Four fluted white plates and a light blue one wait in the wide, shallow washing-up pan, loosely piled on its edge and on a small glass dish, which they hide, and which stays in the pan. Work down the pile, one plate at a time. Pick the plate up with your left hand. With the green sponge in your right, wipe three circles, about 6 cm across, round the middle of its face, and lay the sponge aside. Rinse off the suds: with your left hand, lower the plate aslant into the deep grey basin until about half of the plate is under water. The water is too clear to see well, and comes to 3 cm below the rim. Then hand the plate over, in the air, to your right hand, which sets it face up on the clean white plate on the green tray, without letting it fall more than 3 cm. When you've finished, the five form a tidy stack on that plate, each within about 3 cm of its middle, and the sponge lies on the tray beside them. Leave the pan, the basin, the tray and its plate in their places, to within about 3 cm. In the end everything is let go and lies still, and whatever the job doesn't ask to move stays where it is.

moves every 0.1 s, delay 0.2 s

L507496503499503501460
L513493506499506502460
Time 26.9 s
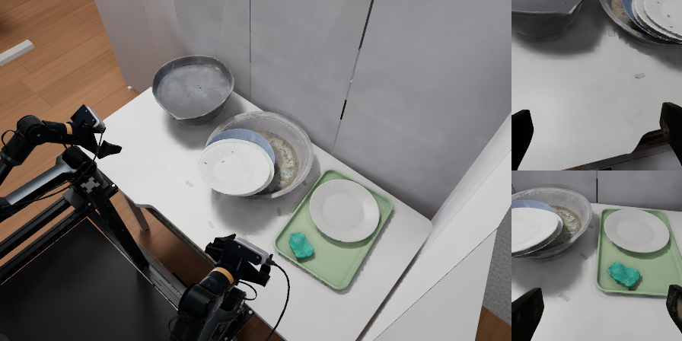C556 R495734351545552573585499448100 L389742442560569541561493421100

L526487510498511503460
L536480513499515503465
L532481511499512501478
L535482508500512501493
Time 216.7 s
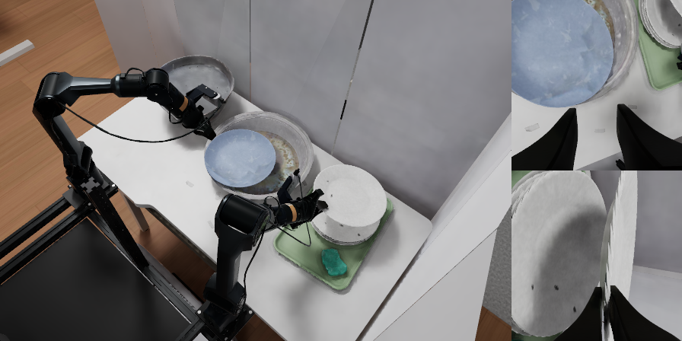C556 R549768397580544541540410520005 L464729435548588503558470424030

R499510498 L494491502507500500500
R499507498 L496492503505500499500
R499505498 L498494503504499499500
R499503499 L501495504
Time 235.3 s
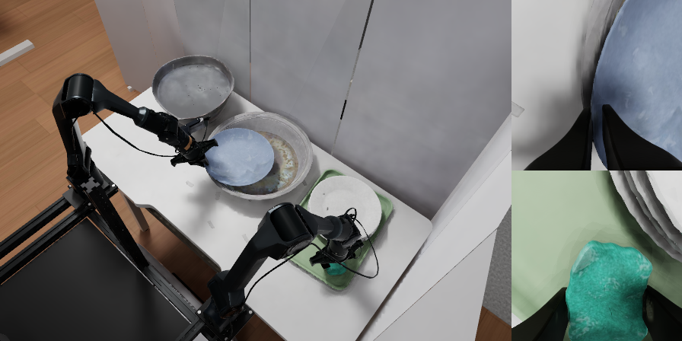C556 R554797364500600500594500534056 L455779445537592511590462521008

R492456500501501501490 L502424499500500497494
R482454503502503502490 L502427498500500496495
R474453506503505503490 L501433498500500496500
R469458511504506504490 L507449493500504494500
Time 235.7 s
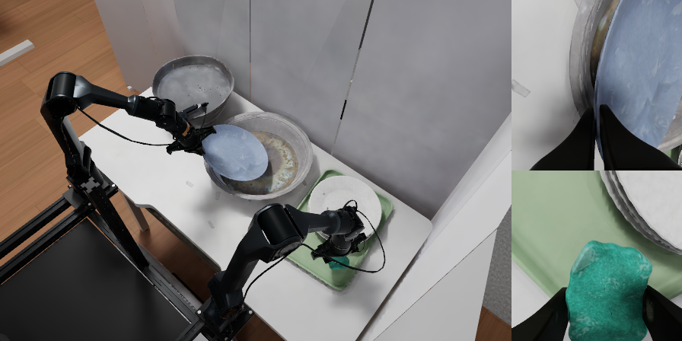C556 R553782364500600501594500534056 L453760446532594512591466523004

R467463513505506505490 L515458488500508490500
R471472511505505505490 L516468486500509489498
R468476513505505505490 L520476480501512488498
R465479515504505505490 L523480475501515486498
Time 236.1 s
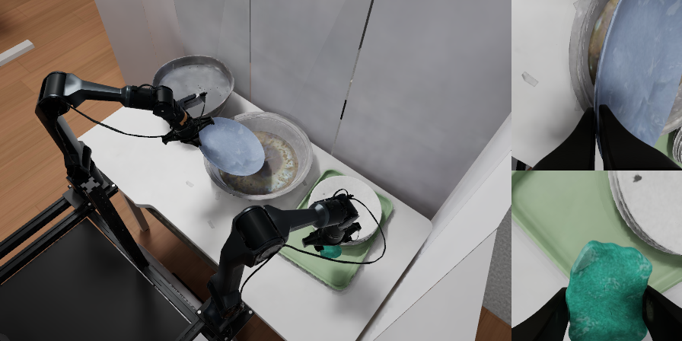C556 R546771367498600505596500529056 L453753445531595510592468520004

R466483514504505505490 L525481475501515485498
R464486515504505505490 L526486473501516485498
R461488516504506506490 L527490471501517485498
R464490515503505505490 L525491473501515485498
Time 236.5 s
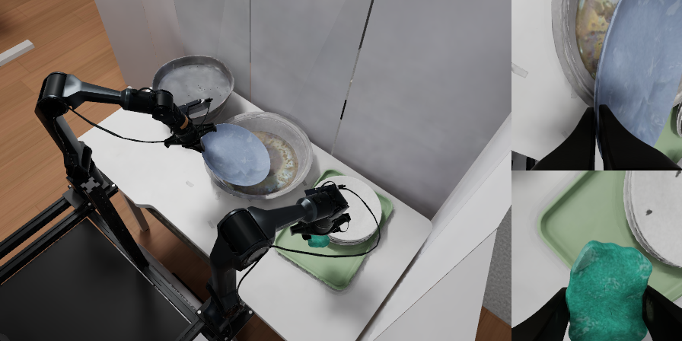C556 R536763373495599511597502523056 L457752438537593505592462505004

R463492516504505506490 L526493472501516485498
R461494518504505506490 L527494470501516484498
R464496516504505505490 L526492472501515485498
R463496517504505505490 L526492470502515485498
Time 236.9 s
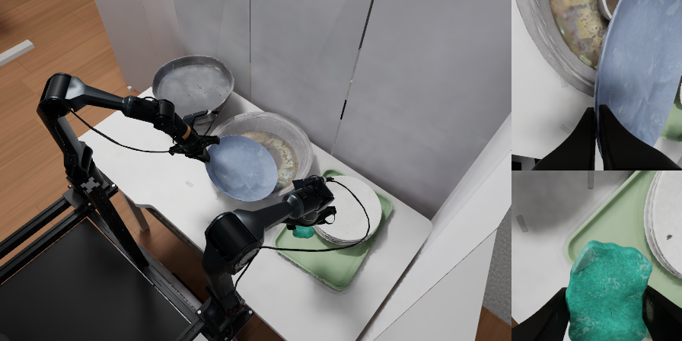C556 R526760379492598515598505519056 L461756431543590500590457491004

R463497518504505505490 L527492468502516484498
R467497517504505504490 L526491470502515484498
R470498516504505504490 L525491471501513485498
R475498514504505503490 L523489474501511485498
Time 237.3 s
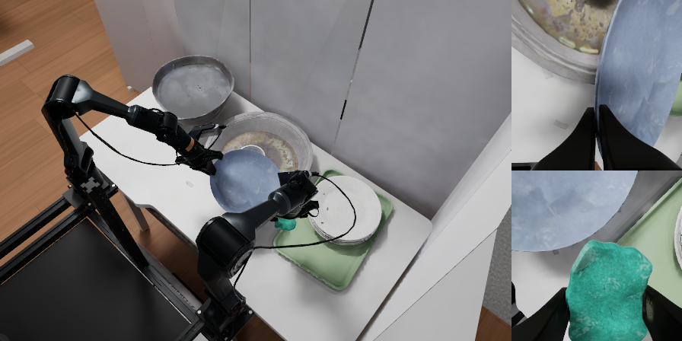C556 R514759385487597519598511515056 L465761422548587493584452475004

R478498512504504503490 L521487476501510486498
R481498510503503502490 L520485480501509486498
R486499508503503502490 L518483484500506487498
R488499506502502502490 L517482486500505488498
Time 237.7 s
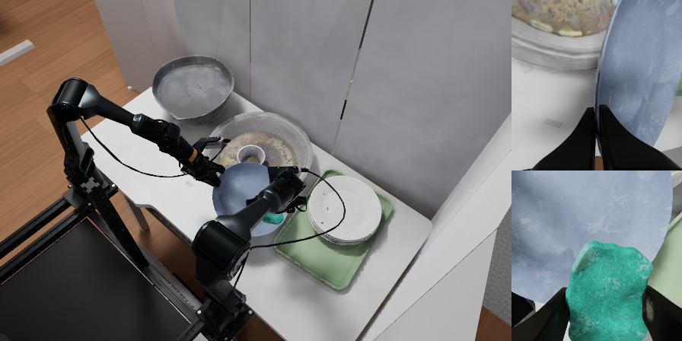C556 R506759389484596522598513512056 L469765415552585488577448464004

R490499505502502501490 L517481488500504489498
R490499504 L516481488500504489498
R490499504502502501490 L516480488500503489498
R491499504502502501490 L517479488500503488498
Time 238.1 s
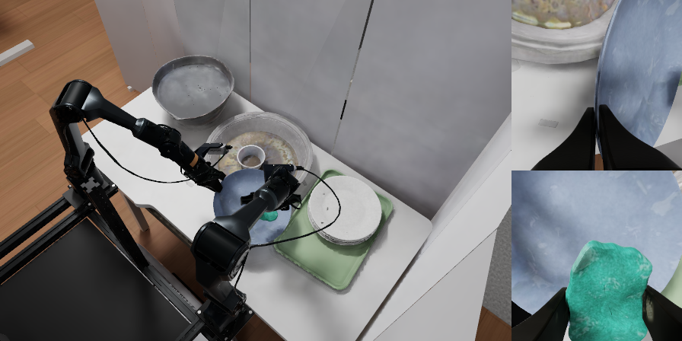C556 R503759391483596524598515511056 L470767411553584486573446458004

R492499504502502501490 L516480489500503488498
R494499503 L515479492500502489498
R496500501 L514478495499501490498
R498500500 L513477496499500491498
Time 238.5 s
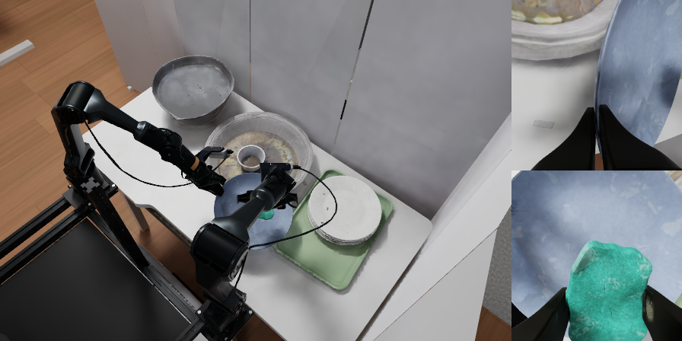C556 R500758393483595525598515510056 L471768409555582484570445455004

L513477496499500491498
L513477497499499491498
L513476497499499491498
L512478497499499491498
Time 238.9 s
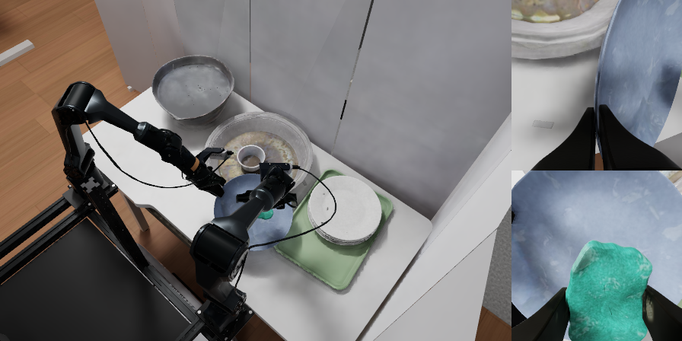C556 R500758393483595526598515509056 L471768408555582484570445454004

L510481498499500493498
L506488499500500495498
L503494500
hold
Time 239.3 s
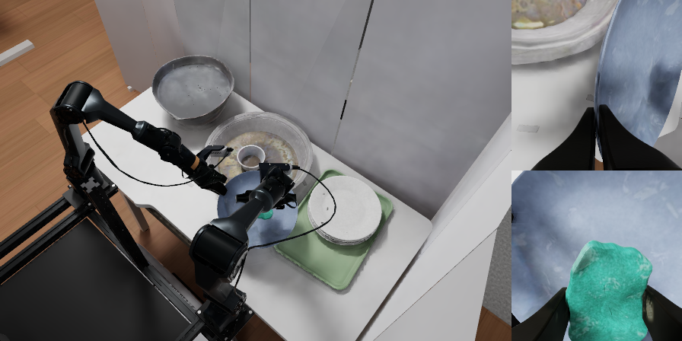C556 R500758393483595526598515509056 L474764408560578484566440455004

hold
hold
R497508498499501500490
R495515496498501499490
R493522493498502498490
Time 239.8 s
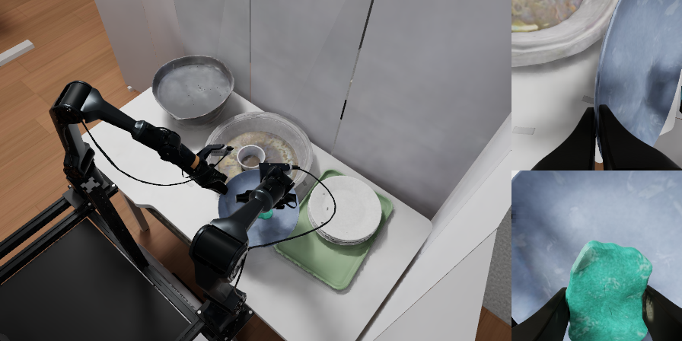C556 R500759393483595526598515509056 L475763407561577484565439455004

R493524493498502497490
R496521493498502496490
R498517495498501496490
R499514496498501497490
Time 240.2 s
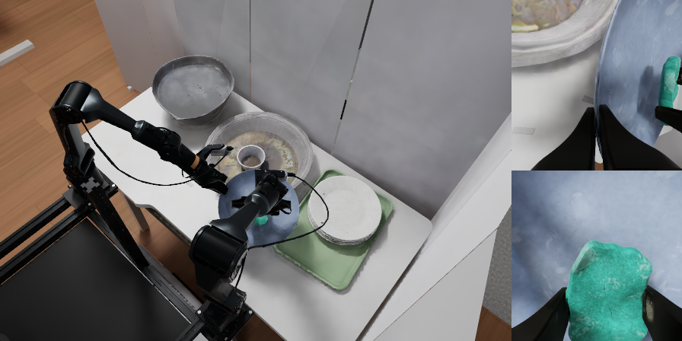C556 R496765391484596525599515506056 L475763407561577484565439455004

R499512496
R500511497
R500511497
R499511497
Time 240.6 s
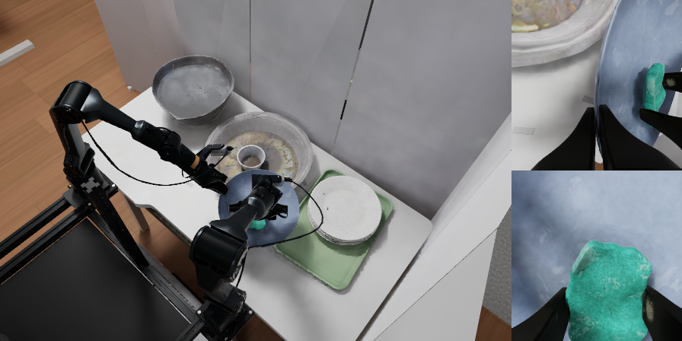C556 R495769390487596524599513504056 L475763407561577484565439455004

R499512497
R498512497
R499509498
R499507499
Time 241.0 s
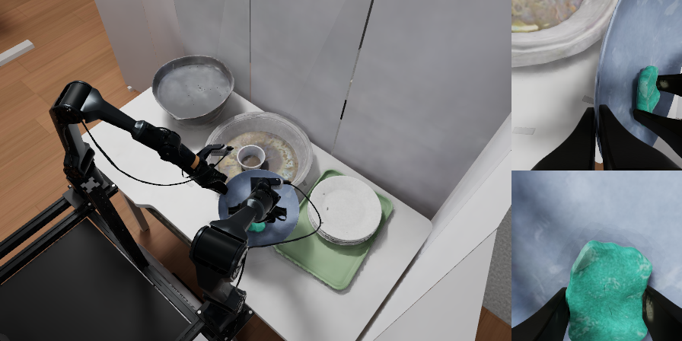C556 R495772389488596524599512504056 L475763407561577484565439455004

R499506499
R500505499
R500505499
R500505498
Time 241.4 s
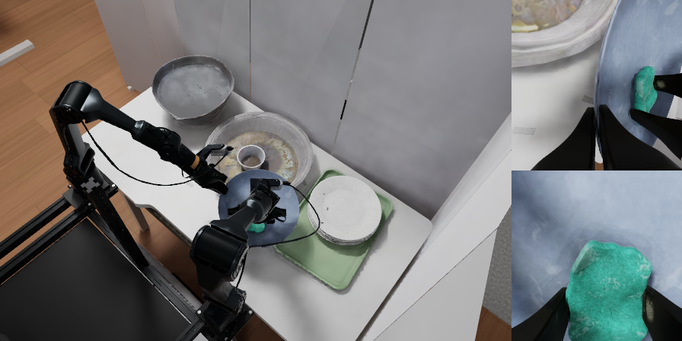C556 R495772389488596525599511504056 L475763407561577484565439455004

R500504498
R500502499
R500502499
hold
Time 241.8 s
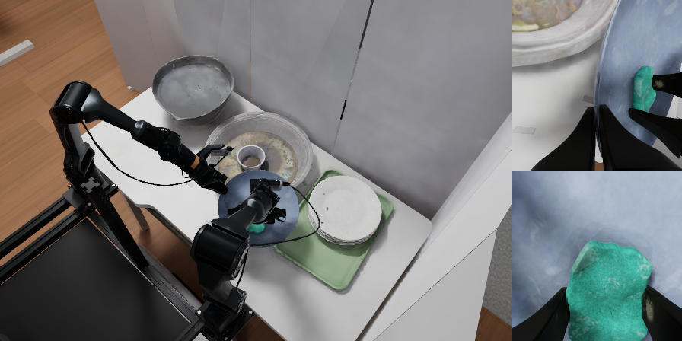C556 R494773389488596524599512504056 L474763407561578484565439455004

R513503499
R526506498
R533503508
R534499517500500499490
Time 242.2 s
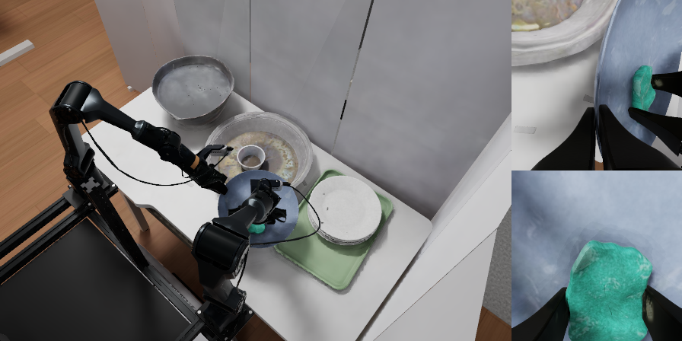C556 R496774389487596523599512505056 L474763407561578484566439455004

R525494528 L501497500
R516491536 L500497498
R501488536 L500497497
R488486535502502498490 L500497496
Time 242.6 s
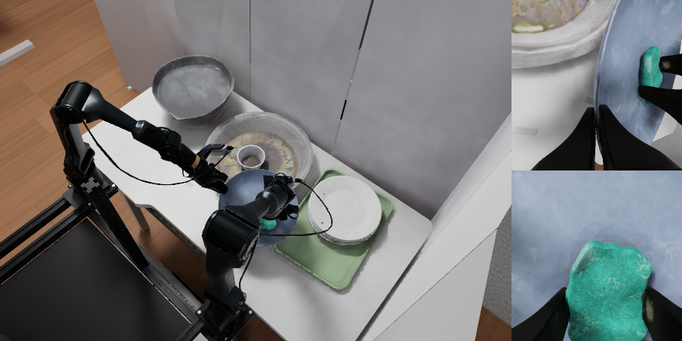C556 R505775395486597522599513505056 L474764408560578484567440457004

R475488524 L500498497
R466490513 L501498498
R465494498 L501498500
R467496487 L503497501
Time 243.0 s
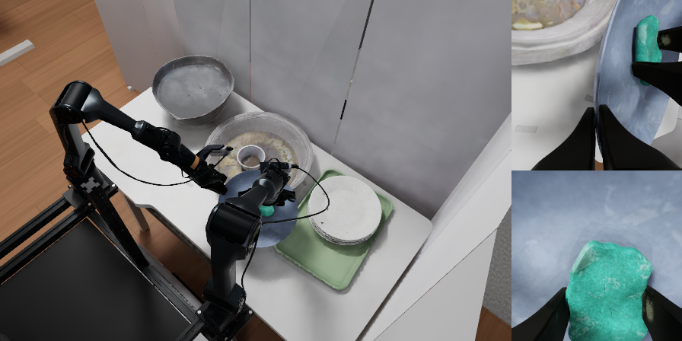C556 R500772403488597522599511505056 L474764407560578484566440456004

R477501474 L503497502
R487505466 L504498503
R502508464 L504498504
R513510466 L504498504
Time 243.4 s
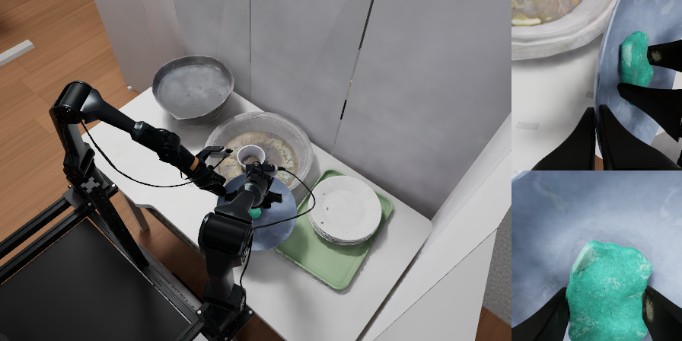C556 R492772399489597524599510505056 L473764406560579483566440454004

R525510476 L503498504
R532508485 L503498504
R533504500 L502499503
R531502512
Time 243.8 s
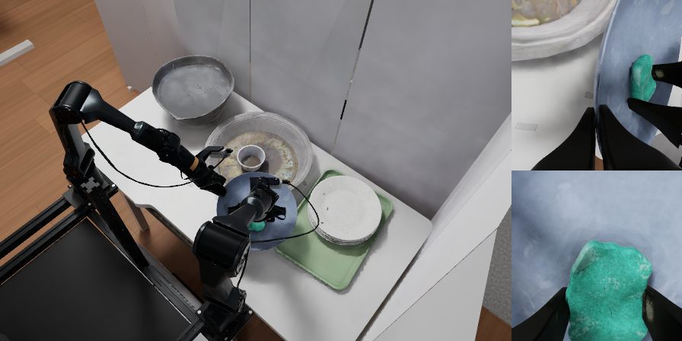C556 R496774391489596525599510504056 L474763407560578483565440454004

R522497524
R514492532 L499500496
R501489534 L498500493
R490486536 L497501492501504501498
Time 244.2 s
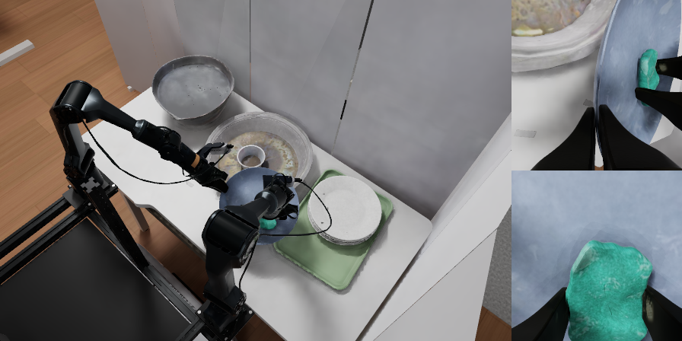C556 R504775394486597522599513505056 L475763409562577485567439458004

R476488526 L497501492501503501498
R467490516 L498500495
R466494499
R467495488 L502499502
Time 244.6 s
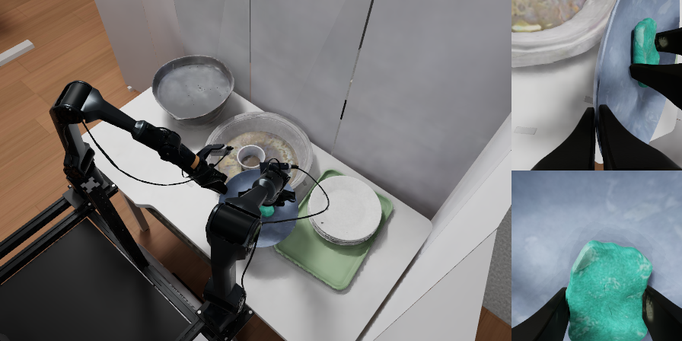C556 R500773402488597522599511505056 L474763407560578484566440456004

R477500475 L503498504
R486505466 L503498506
R502508465 L502499506
R512511465 L502500505
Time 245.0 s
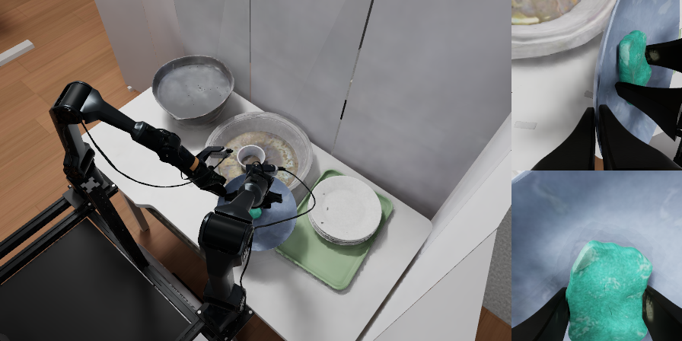C556 R492772399490597524599510504056 L473763406560578483566440454004

R524510476 L502500505
R531509485 L501500505
R533505500 L501500503
R531502511
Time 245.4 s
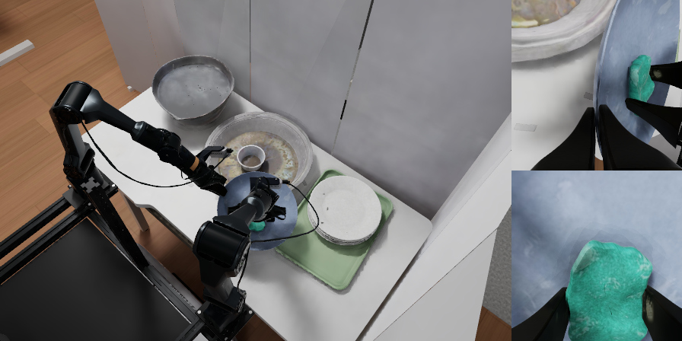C556 R497775390489596525599510504056 L474763407561578484565439454004

R522496524 L498501498
R514492532 L498501495
R501489535 L497501493500503501498
R489486536 L497501492500504501498
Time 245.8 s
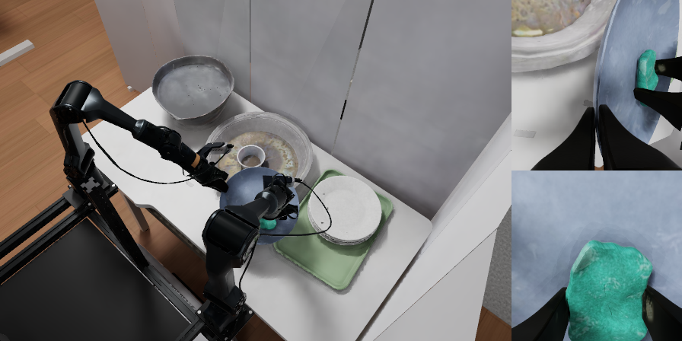C556 R504775394486597522599513505056 L475763409562577485567439458004

R476487526 L497501492501504501498
R467489516 L498501494
R466494499 L499500498
R467495488 L502499501
